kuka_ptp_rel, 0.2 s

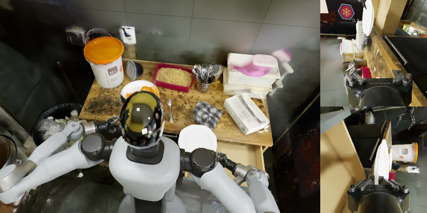R joints -162 41 81 119 -68 42 39, 210 -295 51, 58 75 -31, 19 25 95, 10. L joints 154 -39 -87 -136 40 -39 -4, 283 186 118, 52 -79 -33, -19 27 -94, 86. Camera -360 -113 1205, 58 10 -81, 16 -99 0

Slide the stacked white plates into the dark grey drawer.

R: PTP_REL {A1 -0.56, A2 0.47, A3 0.32, A4 -1.50, A5 -1.76, A6 0.60, A7 2.60}
R: GRIP(0.0)
L: PTP_REL {A1 0.80, A2 -2.27, A3 -1.68, A4 0.06, A5 -0.26, A6 -1.22, A7 0.09}
L: GRIP(87.1)
